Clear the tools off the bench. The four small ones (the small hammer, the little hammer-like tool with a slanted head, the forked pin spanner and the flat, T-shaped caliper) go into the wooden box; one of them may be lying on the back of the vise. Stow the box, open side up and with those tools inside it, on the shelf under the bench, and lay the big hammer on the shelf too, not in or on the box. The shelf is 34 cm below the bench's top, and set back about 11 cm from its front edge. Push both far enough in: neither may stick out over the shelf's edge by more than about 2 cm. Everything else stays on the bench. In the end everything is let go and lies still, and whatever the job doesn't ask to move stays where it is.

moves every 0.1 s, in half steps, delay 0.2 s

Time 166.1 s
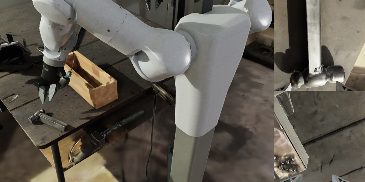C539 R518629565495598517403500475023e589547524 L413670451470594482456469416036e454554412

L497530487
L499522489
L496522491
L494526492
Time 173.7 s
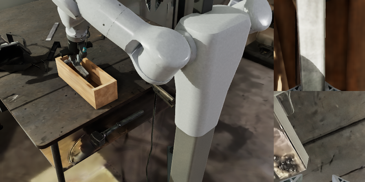C539 R518629565495598517403500475023e589547524 L431671515485597521419501441016e457563439

L500518500
L498512500
L498510501
L500506502500502502514
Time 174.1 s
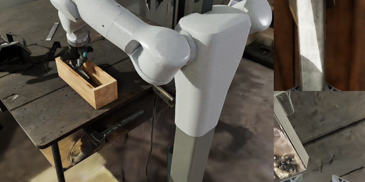C539 R518629565495598517403500475023e589547524 L431675514485597521419501441016e457565440

L500502502500502502508
L500500502500500500506
hold
hold
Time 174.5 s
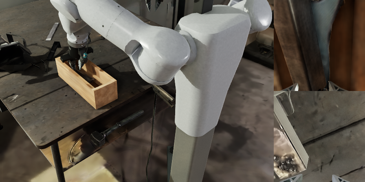C539 R518629565495598517403500475023e589547524 L431675515485597521419500441024e457566440

hold
L502490500
L502478500
L498466501
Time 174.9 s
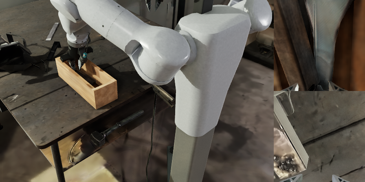C539 R518629565495598517403500475023e589547524 L431675515485597521419500441024e457565440

L498466501
L498466501
L500470500
L498468500
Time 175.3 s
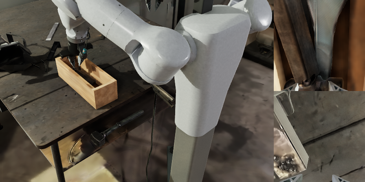C539 R518629565495598517403500475023e589547524 L431669515485597521419500441024e458562439

L498468500
L498466501
L498466501
L498466501
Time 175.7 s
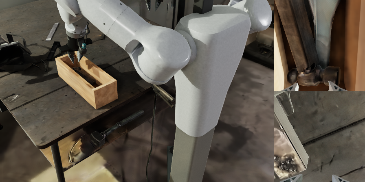C539 R518629565495598517403500475023e589547524 L431664515485597521419500441024e458559437

L498468501
L498482501
L498492501
hold
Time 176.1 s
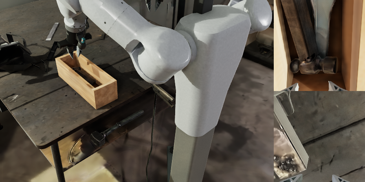C539 R518629565495598517403500475023e589547524 L431658515485597521419500441024e459557436

hold
L503498497503496497500e498498493
L513500491512488486500e493494478
L523502483521476472500e485492455
L530498479531462460500e478494433
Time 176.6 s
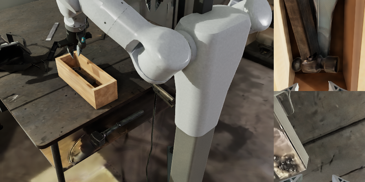C539 R518629565495598517403500475023e589547524 L433658515489596524421506439024e458556432

L534488480539450452500e476496414
L534478480547442446500e476500397
L530466481550434440500e479510387
L519460480551426439500e484520383
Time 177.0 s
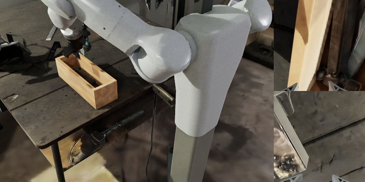C539 R518629565495598517403500475023e589547524 L440656512508586550455548425024e455557417

L510458478548422440500e489530382
L506466468543422443500e493540387
L506476460535426445500e499548397
L513490456528434447500e503554408
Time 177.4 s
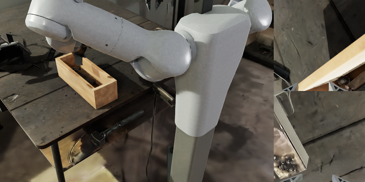C539 R518629565495598517403500475023e589547524 L442648508501559580523578442024e452562396

L519500459520446453500e505554425
L526508463512458460500e505550441
L525508473507470471500e504540458
L520504485504482483500e504526474
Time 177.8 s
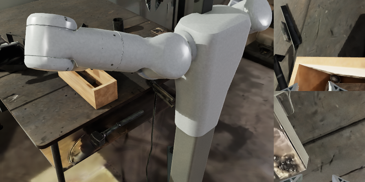C539 R518629565495598517403500475023e589547524 L444648500484550585567569472024e452571381

L510500494502494492500e502510490
hold
hold
hold
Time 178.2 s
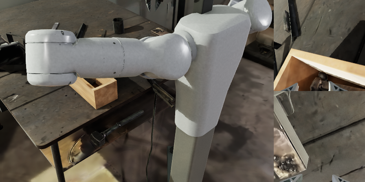C539 R518629565495598517403500475023e589547524 L447648498482549585574564478024e453575377

hold
Le500498502
L501496504501498496500e499494506
L500492508504494493500e497490512
L500488515507492489500e498484518
L502488517506492485500e496480524
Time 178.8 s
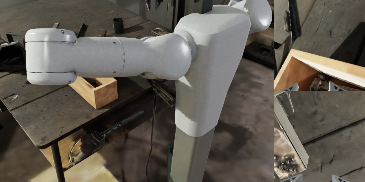C539 R518629565495598517403500475023e589547524 L446647499481549585576562481024e453573378

L501486521506490483500e495476530
L500484525509486482500e495476536
L501484529509482480500e494476540
L501486529508480477500e495474546
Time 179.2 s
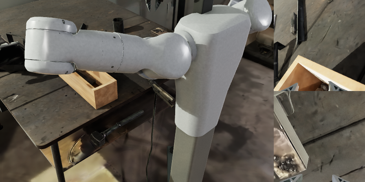C539 R518629565495598517403500475023e589547524 L446643504479546586586551494024e452569384

L500490531508478475500e496474550
L498496531508476475500e495476554
L499502527506474475500e496480557
L502508523504472476500e497482559
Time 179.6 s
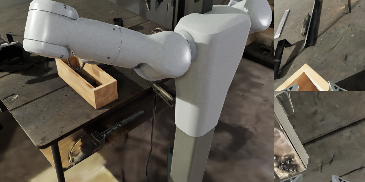C539 R518629565495598517403500475023e589547524 L445641509473544585593535511024e451564393

L505514522504472476500e499486562
L508524517502472476500e499490562
L510530509498470477500e501492560
L514534503496470476500e502496558
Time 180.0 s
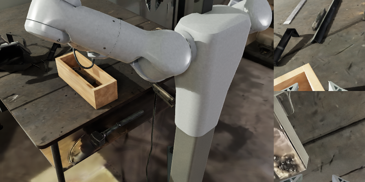C539 R518629565495598517403500475023e589547524 L445644513462547580593517533024e451561404

L518536501495474478500e503498554
L519536497494476482500e504500550
L520536493492478483500e503502546
L521534491491480485500e502504540
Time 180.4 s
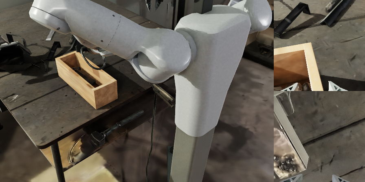C539 R518629565495598517403500475023e589547524 L447650512455557569585504553024e451561414

L519528490494484490500e502506533
L517522492496488493500e502504525
L512514495495494495500e502502515
L506506500e500502506
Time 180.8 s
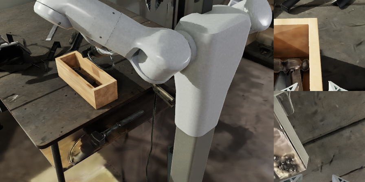C539 R518629565495598517403500475023e589547524 L450656510451563560578500563024e452561420

hold
hold
hold
hold
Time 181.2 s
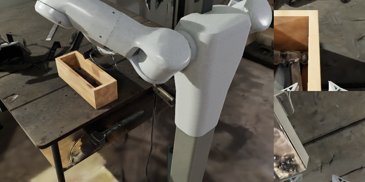C539 R518629565495598517403500475023e589547524 L450657510451565559577500564025e452562422

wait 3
L497510505500500500508
L491520510500500500508
L491524512500500500505
L489526512
L489526512
L489526512
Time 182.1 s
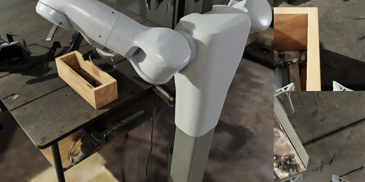C539 R518629565495598517403500475023e589547524 L449661512451564559577500563031e451564425

L494528507
L497532503
L500534500
L499532498
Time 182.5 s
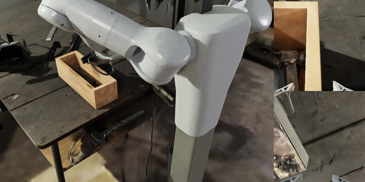C539 R518629565495598517403500475023e589547524 L447666514451564559577500564031e451567428

L500532498
L500532500
L500522500
L500512498
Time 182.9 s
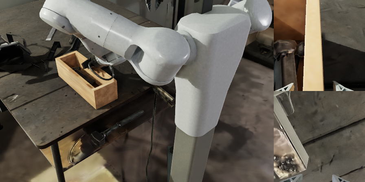C539 R518629565495598517403500475023e589547524 L447672514451564559577500564031e450570431

L500508498
L500506498500500500491
L498502500500500500491
L498500500502500500494
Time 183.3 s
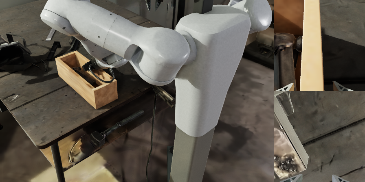C539 R518629565495598517403500475023e589547524 L447674514451565559577500564028e450572432

hold
hold
hold
L500502500500500500477
